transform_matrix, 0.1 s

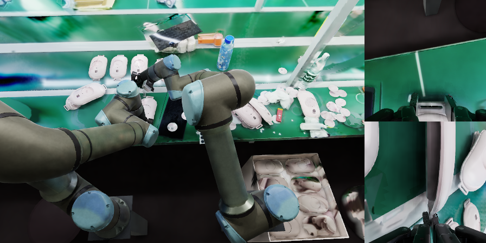R 645 253 38, 16 73 -67, 15 65 75, 5. L 391 200 19, 0 0 -100, 18 98 0, 37. Camera -101 28 948, 49 -3 -87, -4 -100 1
right matrix: -0.975 0.146 0.165 0.645 0.220 0.650 0.728 0.253 -0.001 0.746 -0.666 0.038; gripper: 0.005
left matrix: -0.983 0.184 -0.004 0.391 0.184 0.983 -0.003 0.200 0.004 -0.004 -1.000 0.019; gripper: 0.037

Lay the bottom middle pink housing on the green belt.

right gripper: 0.026
left matrix: -0.983 0.182 -0.003 0.391 0.182 0.983 -0.003 0.200 0.003 -0.004 -1.000 0.019; gripper: 0.000
